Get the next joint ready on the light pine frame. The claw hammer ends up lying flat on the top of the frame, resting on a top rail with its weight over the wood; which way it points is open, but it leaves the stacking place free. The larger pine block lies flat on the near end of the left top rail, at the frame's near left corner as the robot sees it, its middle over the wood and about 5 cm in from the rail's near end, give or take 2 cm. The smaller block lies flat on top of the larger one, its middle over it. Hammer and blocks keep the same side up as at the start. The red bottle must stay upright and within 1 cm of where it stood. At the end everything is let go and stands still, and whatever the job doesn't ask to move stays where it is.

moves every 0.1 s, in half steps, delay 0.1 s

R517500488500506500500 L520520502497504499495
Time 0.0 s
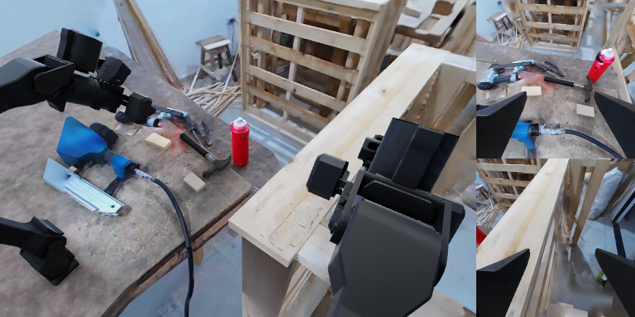C545 R558587319544556570585499447086 L438597394539564566585502448087

R534500476501514502500 L539538504496506499495
R546500466501518502500 L570572509492512502495
R549500463500520500500 L590592511491514505500
R552498458500522500500 L599610514492516507494
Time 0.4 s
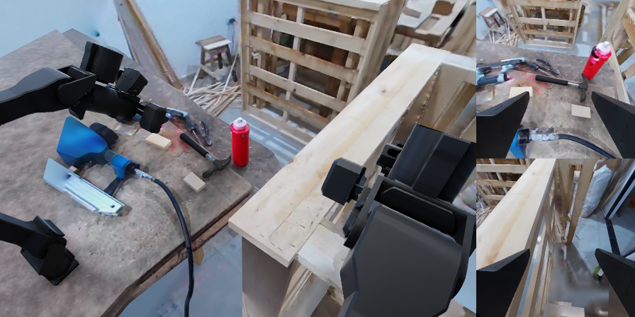C545 R565588314550557565580499440086 L448607395542567561582501443077

R551498456500522500500 L601612514493516504500
R547498456502520499500 L603610513494516506494
R544498454502520499500 L603606513492518507495
R536498463500516500500 L588592512493514504495
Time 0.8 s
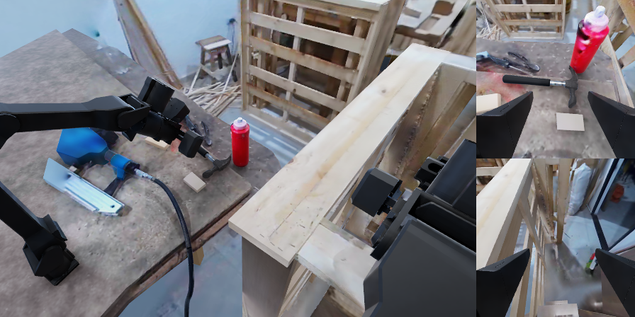C545 R575588306559557557570499428086 L468630397545573552575501434069

R525498473500512500500 L569580511495512504500
R510498486 L542558505499508503494
R503498495 L522544503
L509520501
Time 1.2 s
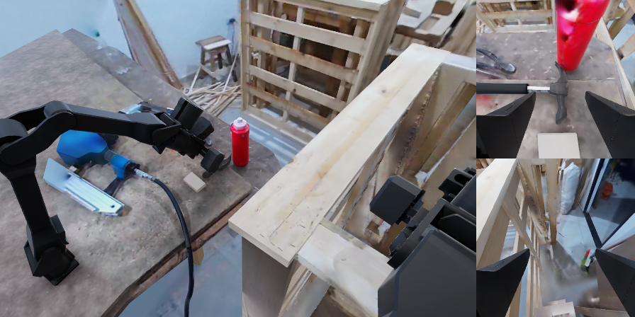C545 R579588301563557553565499424086 L479645398546576546570501429062

L503508501
hold
hold
L501522508
L499544515
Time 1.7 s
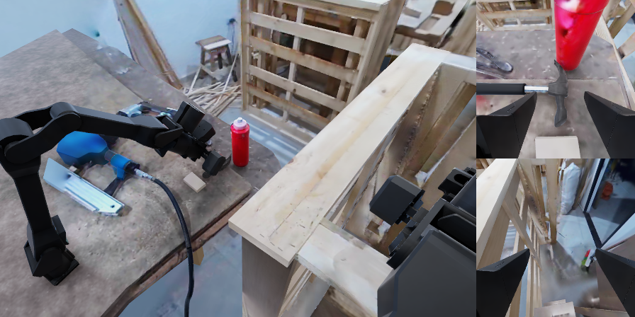C545 R579588301563557553565499424086 L480648398546575546570501429061

L500558515
L506556513
L509546510
L509534508
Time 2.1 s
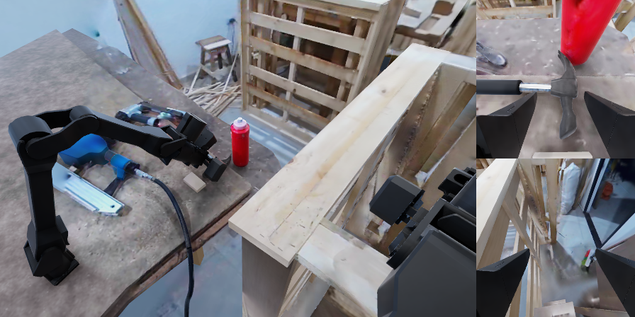C545 R579588301563557553565499424086 L480658401546576547570501429061

L506518504500502500479
L503508503497502499479
L503504501498502501460
L501504502500500500463
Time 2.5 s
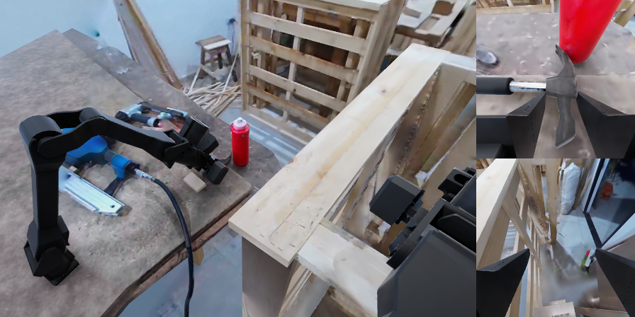C545 R579588301563557553565499424086 L481661402547575546570500428036

L500502500500500500465
L500502500500500500466
L500504500500500500466
L500502500500500500466
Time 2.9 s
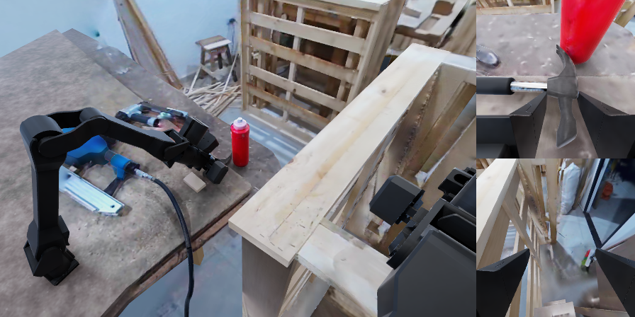C545 R579588301563557553565499424086 L481661402547575546570500428034

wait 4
L488480495
L475460493
L462432474500502500490
L460408460505506496490
L487388439508516491490
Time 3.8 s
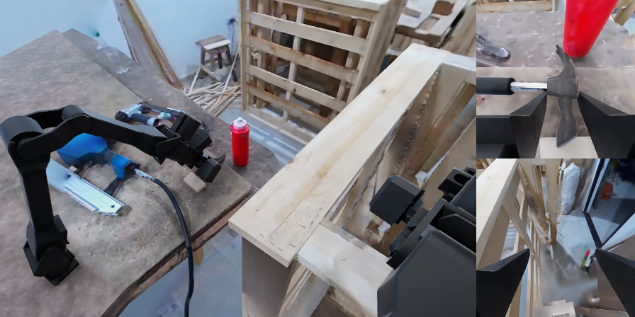C545 R579588301563557553565499424086 L475655398546577544569500428034

L514378426507526489490
L547374424509532489490
L567378428510536486490
L576382429510536484490
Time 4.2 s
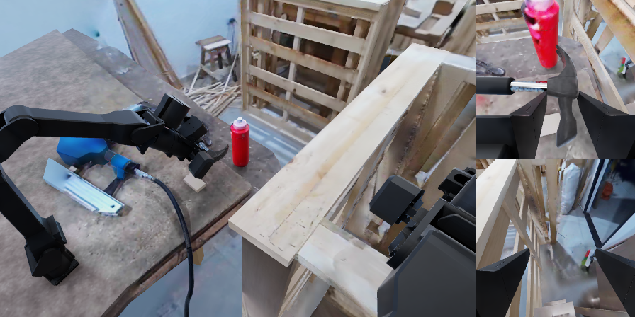C545 R579588301563557553565499424086 L480633384558573538555499417034

L578380429509536482490
L572380429509534482490
L566378424507534483490
L562380419505534484490
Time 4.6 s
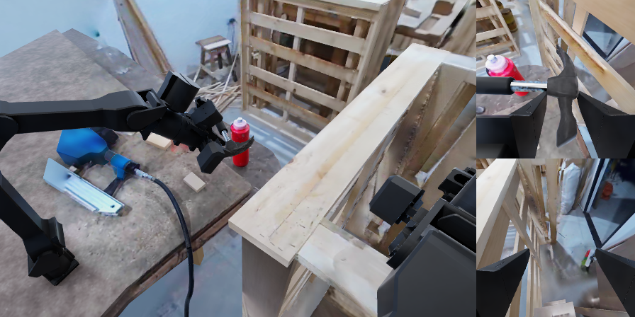C545 R579588301563557553565499424086 L495612370572565525533499406034

L561384415503534484490
L565394408503536484490
L572402403504538486490
L583420404504538486490
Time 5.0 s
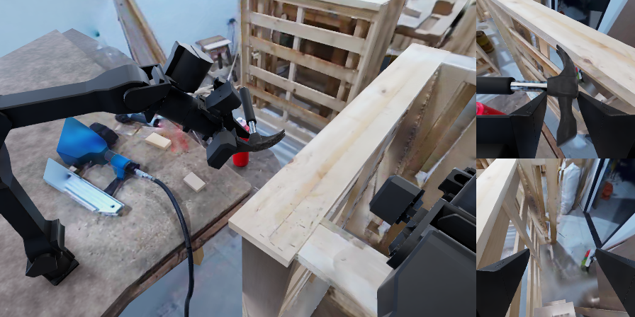C545 R579588301563557553565499424086 L509592352581558506509498400034

L588434407502538487490
L584460427501530489490
L576472442499524490490
L557484467499512492490
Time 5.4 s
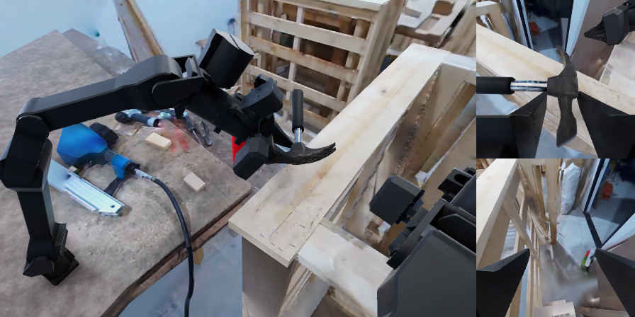C545 R579588301563557553565499424086 L527584335584553487486498401034

L540490481501506496490
L516486491
L502484499
L496484501
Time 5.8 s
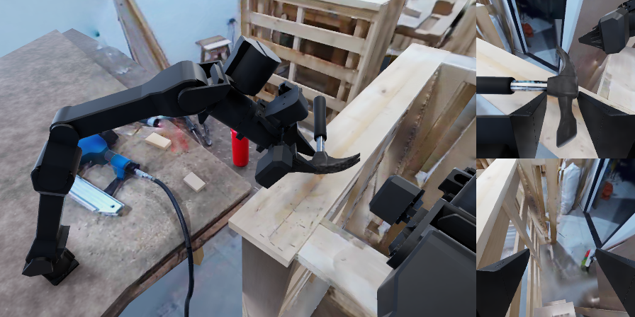C545 R579588301563557553565499424086 L534585332583553483481497402034

L497482499
L497484499
L497484499
L496488501
L498494501
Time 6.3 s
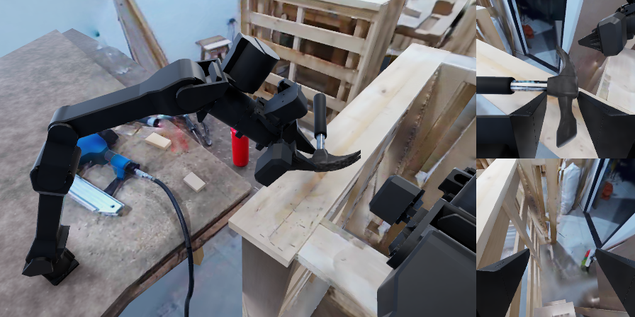C545 R579588301563557553565499424086 L534583332584551483481498402034

hold
hold
hold
hold
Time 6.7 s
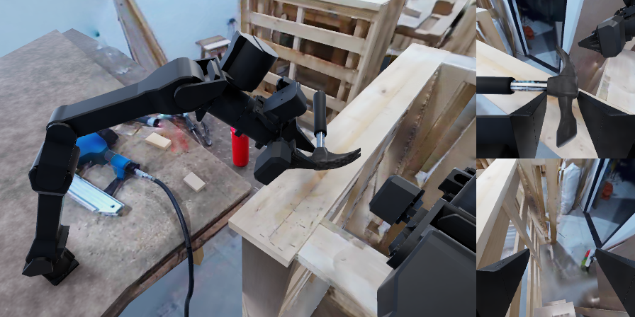C545 R579588301563557553565499424086 L534583332584551483482498402034

L513516496501504502504
L525532492501508504500
L525542494502508506500
L520544496500504506500
L514534498502500506500
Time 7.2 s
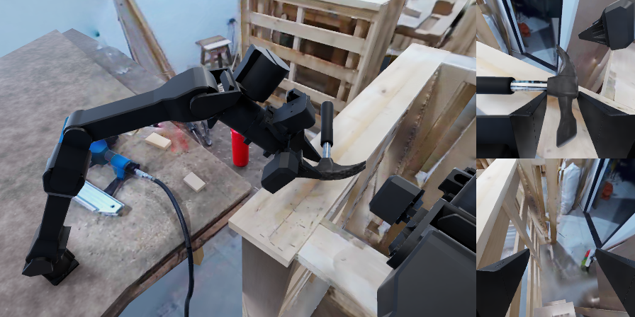C545 R579588301563557553565499424086 L538589331582554480478498403035

L510526497
L506520498
L502516499
L500508500499500503524
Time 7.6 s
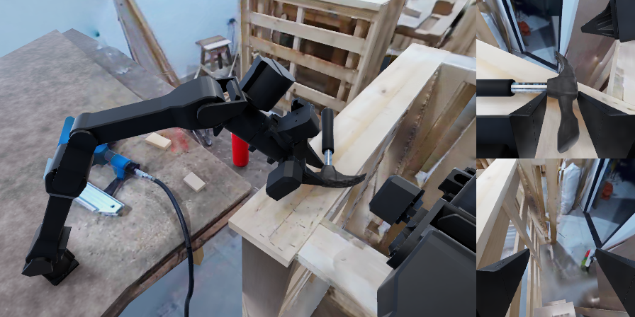C545 R579588301563557553565499424086 L539592331582554481478499403035

L500506500499500503524
L500504500499500503516
L500510500
L500510500
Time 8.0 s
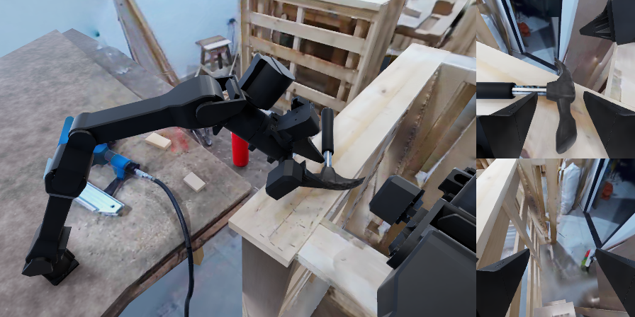C545 R579588301563557553565499424086 L539591330582554481477499403059

L500510500
L502510499
L500508500
L500506500
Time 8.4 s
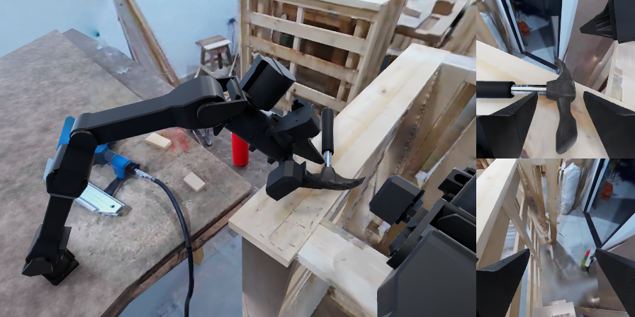C545 R579588301563557553565499424086 L540592330582554480477499403059

hold
hold
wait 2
L482482504
L467466509
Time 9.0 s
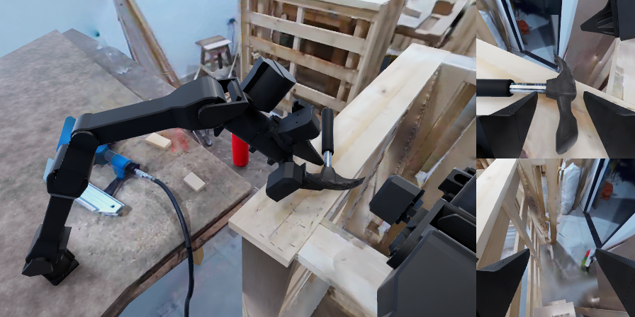C545 R579588301563557553565499424086 L539593330581555480477498403059

L433460526501482502500
L408466540502466506500
L394488557501448510500
L392506564500438515500
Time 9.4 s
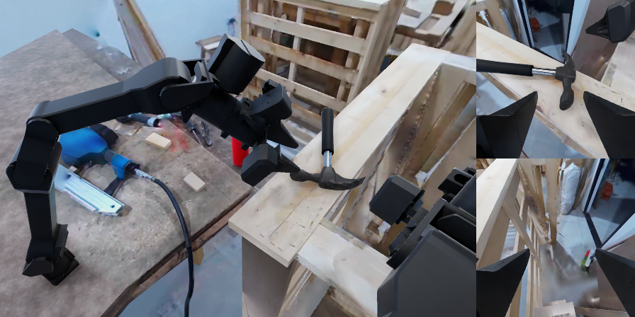C545 R579588301563557553565499424086 L525585336582557493492499400059

L396524567497434518500
L399530571495434518500
L404536573493434517500
L404538575491434518500
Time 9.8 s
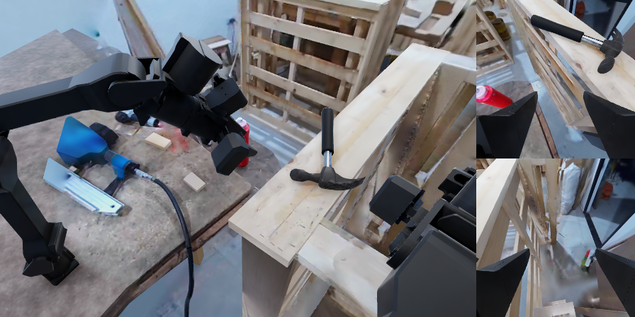C545 R579588301563557553565499424086 L504589350570566527536500407059

L409546578489436518500
L413552581487436517500
L416558584486436515500
L418564585483436514500
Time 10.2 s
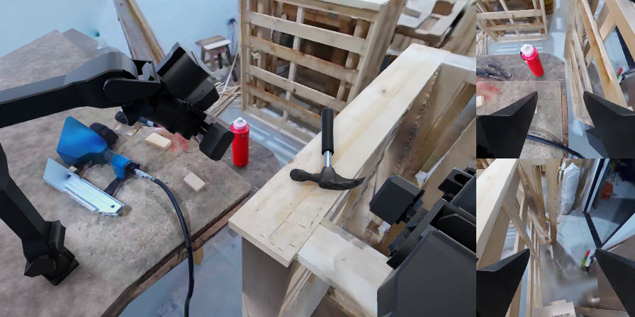C545 R579588301563557553565499424086 L485598366543576549573502432059

L423570588483434512500
L426572589482434510500
L426572589483434506505
L426572589482436504505
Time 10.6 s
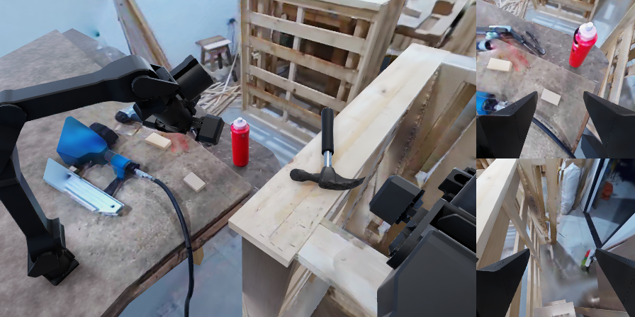C545 R579588301563557553565499424086 L469612384513584553596503471059

L426570589484434501505
L428568588485434500500
L426566585489434497500
L424564583491434497500
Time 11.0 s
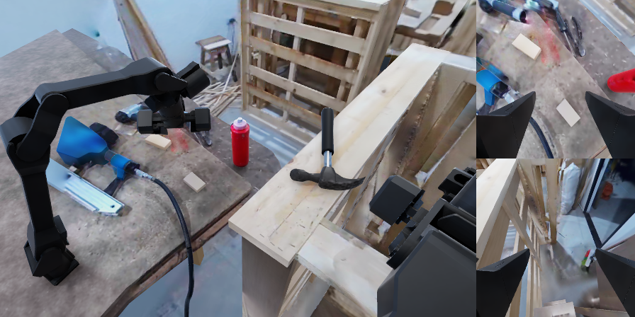C545 R579588301563557553565499424086 L454626401490589544598503517064

L423562581492432496500
L423558580493432498500
L423554575495434497505
L425552573497436497505
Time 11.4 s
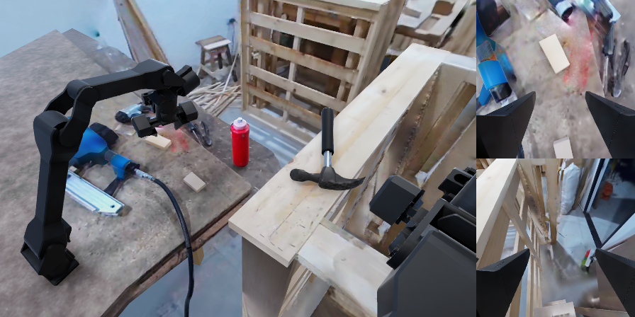C545 R579588301563557553565499424086 L438638417473591531580504560065

L436548563497446499500
L448542553499456498500
L468534538499472498500
L481528527500484500500
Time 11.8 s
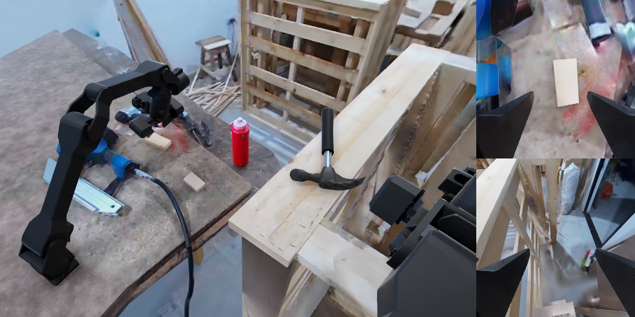C545 R579588301563557553565499424086 L426648428465592519554504584069

L494516513500494500500
L499504503
hold
hold
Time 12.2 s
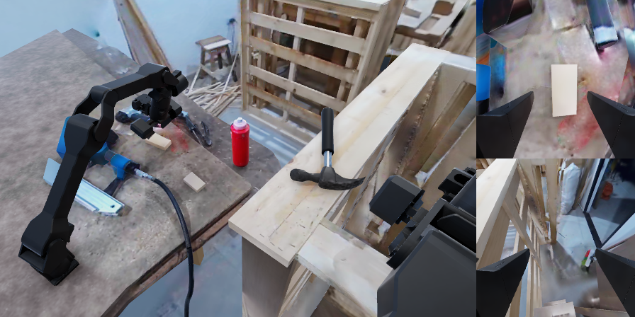C545 R579588301563557553565499424086 L425651431464592517551504586069

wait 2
L497520503
L496538508
L499548509
L501546510
L502538508
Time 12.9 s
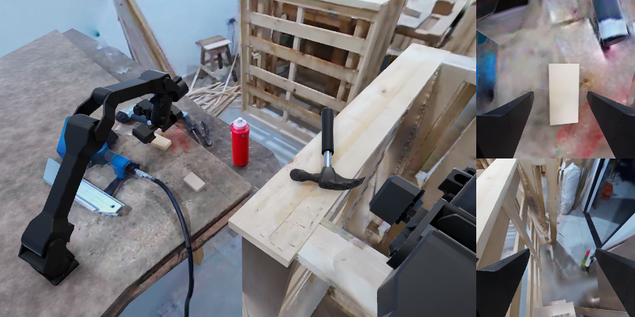C545 R579588301563557553565499424086 L424657432464592517550503587069

L500528506
L499516504500500500495
L501508502500500500495
L500504500500500500492
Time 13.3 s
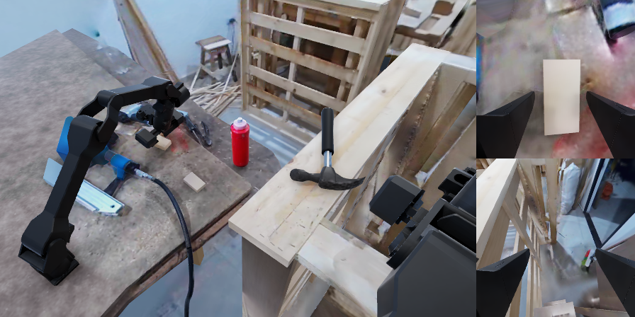C545 R579588301563557553565499424086 L424662433464592517550503586063

L500504500500500500492
L500500500500500500495
L500500500500500500492
L501500502500500500492
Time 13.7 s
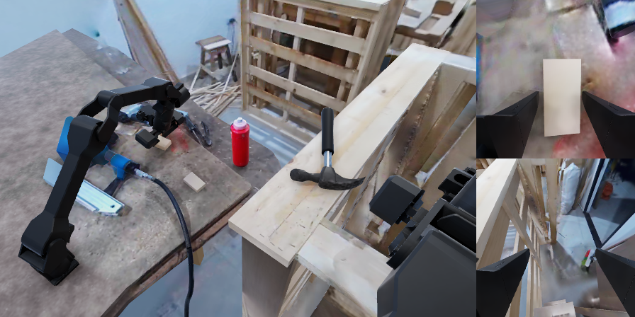C545 R579588301563557553565499424086 L424663432464592517550504586051

L501500502500500500492
L500500500500500500492
L500498500500500500495
L500500500500500500492
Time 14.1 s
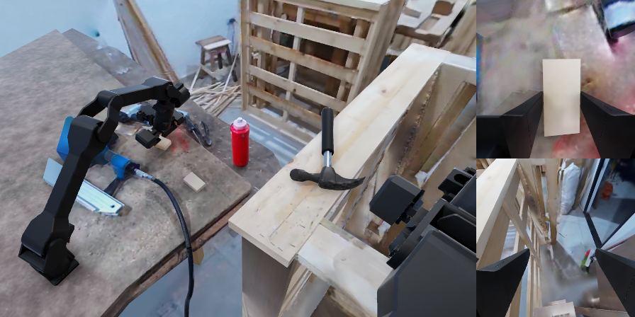C545 R579588301563557553565499424086 L424663433464592517550504586042

L500500500500500500495
L500500500500500500495
L500500500500500500506
hold
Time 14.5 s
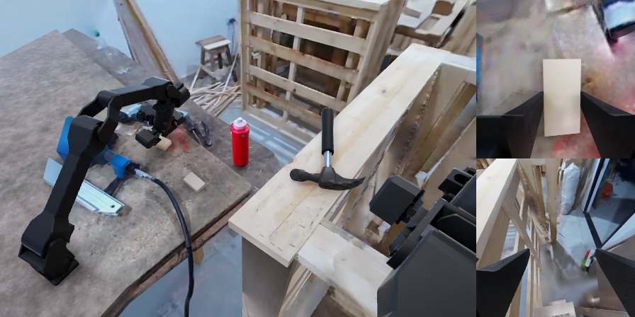C545 R579588301563557553565499424086 L424663433464592517550503586042

hold
L499478492
L500454485500502500500
L519434454501524502500
L537424427503546501500
L557426408503562503500
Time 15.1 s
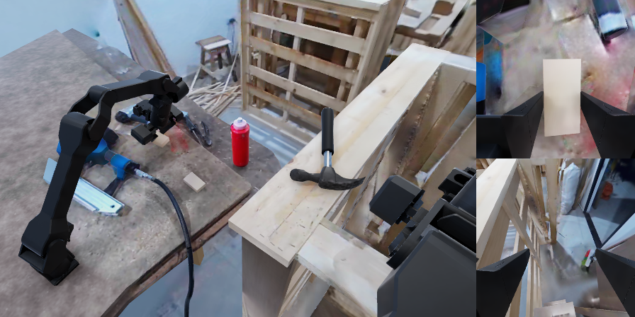C545 R579588301563557553565499424086 L427653426466592520559504581042

L562432404503566503500
L565436403505568503500
L565438403505568503500
L567440403507568502500
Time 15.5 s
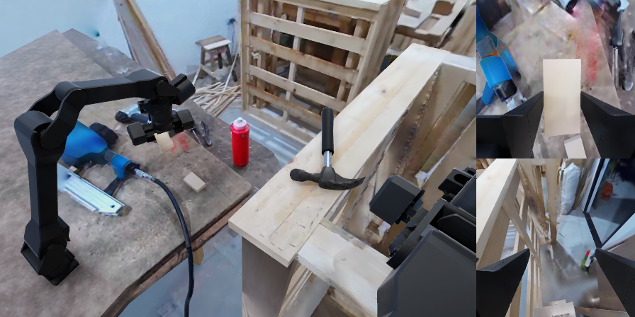C545 R579588301563557553565499424086 L439639408478591536589503546042

L569442402507568502500
L569440402509566501500
L569438402511566501500
L569440402510566499500
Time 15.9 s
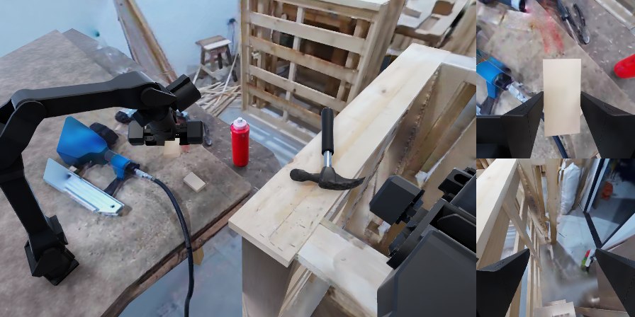C545 R579588301563557553565499424086 L454626389497589546600503501042

L569438400510568499500
L568438398511568496500
L569436400511566494500
L566434399511566494500
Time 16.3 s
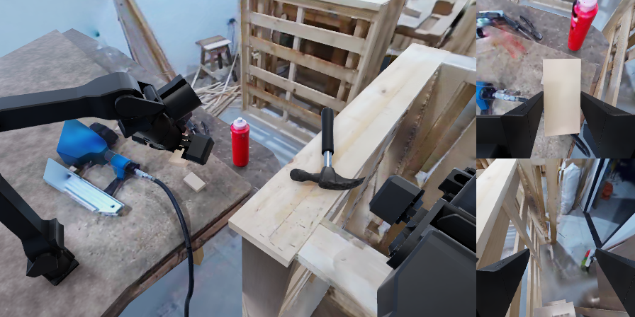C545 R579588301563557553565499424086 L468614369522585548589502455042

L566432399510566493500
L566434399508566491500
L566436399508568491500
L564436399506568492500
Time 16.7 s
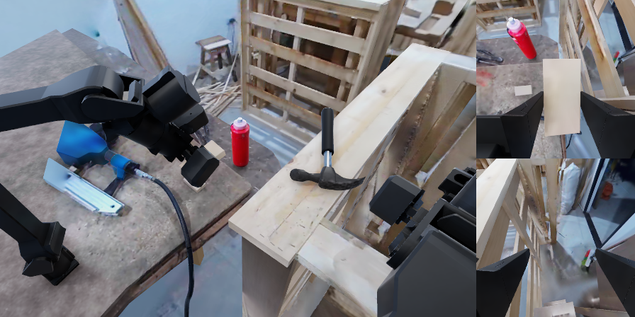C545 R579588301563557553565499424086 L482601348546581536560501420042

L565438397505566490500
L567442401503564491500
L567446403501564491500
L562458419500554494500
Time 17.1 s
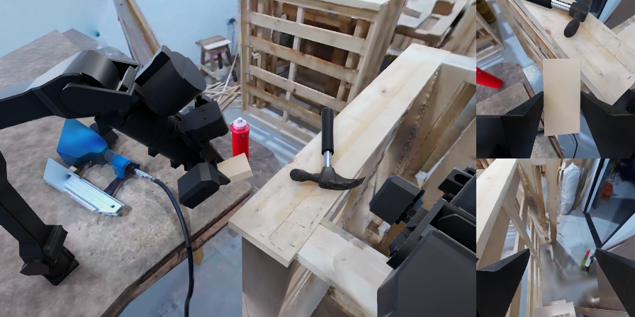C545 R579588301563557553565499424086 L496589328563577512518501402042

L556468433501544496500
L545484458501526497500
L536494474499514498500
L520500489
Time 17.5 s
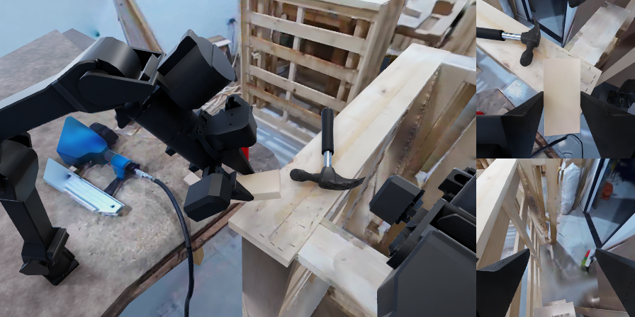C545 R579588301563557553565499424086 L507584316566575495491500400042

L506500498
hold
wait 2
L511512488501502504500
L524524477502502506500
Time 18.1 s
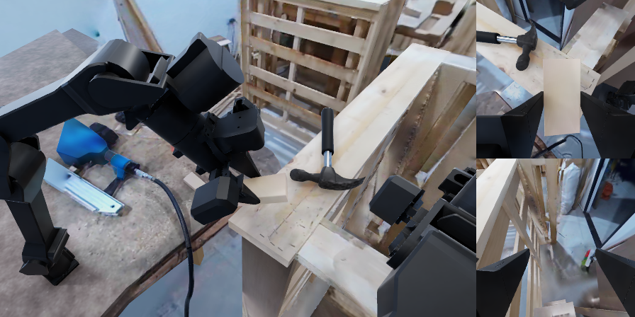C545 R579588301563557553565499424086 L509584315566575493490500400042

L527536479501502508500
L524542488501500508500
L516536499501500508500
L512530498500500506500
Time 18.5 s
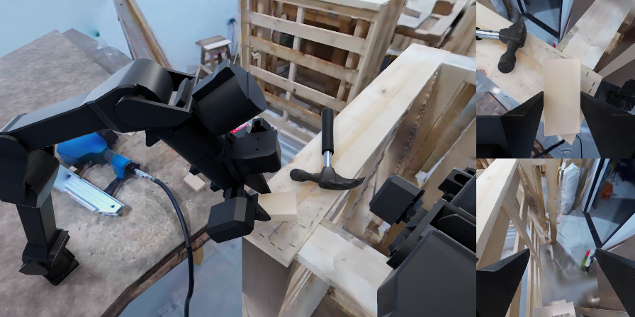C545 R579588301563557553565499424086 L513591311561579493489500401042

L506514498
L502510499
L502506499501500502527
L500504500501500502527
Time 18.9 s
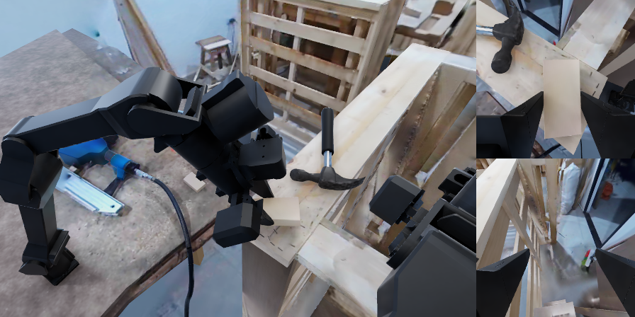C545 R579588301563557553565499424086 L514594311560579493489500401047

L500500500501500502517
hold
hold
hold
